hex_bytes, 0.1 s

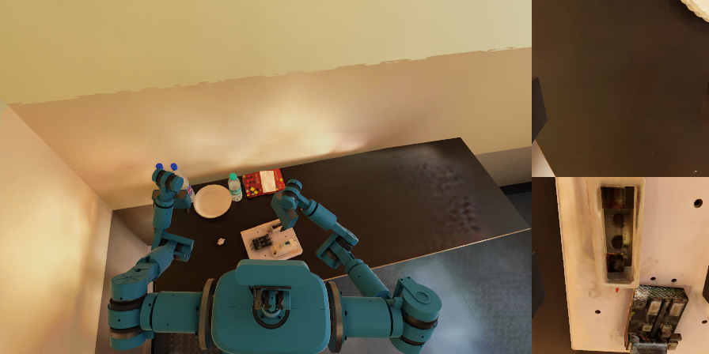R 65 1234 547, -16 99 -7, 45 1 -89, 72. L -393 1199 587, 0 100 0, 100 0 0, 72. Camera 1344, 0 84 54, 100 0 0

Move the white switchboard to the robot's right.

8027FB80880080080007C800800800800800800000
